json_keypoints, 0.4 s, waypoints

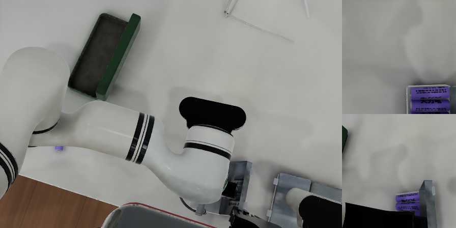R 180 -79 59, 32 46 -83, 6 -88 -46, 9. L 211 -20 28, 0 -8 -100, 4 -100 8, 54. Camera 96 16 1017, 22 6 -97, 28 -96 0
{"right": {"points": [142.0, -134.3, 158.5, 179.0, -66.5, 65.6, 180.7, -92.0, 52.1]}, "left": {"points": [210.2, -11.2, 147.2, 212.2, -57.3, 30.3, 209.0, 16.7, 24.7]}}

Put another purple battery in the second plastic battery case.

{"right": {"points": [142.0, -134.4, 158.4, 179.0, -69.2, 64.1, 180.4, -89.6, 53.3]}, "left": {"points": [209.9, 36.0, 180.6, 209.4, -9.2, 63.4, 210.0, 64.9, 58.3]}}
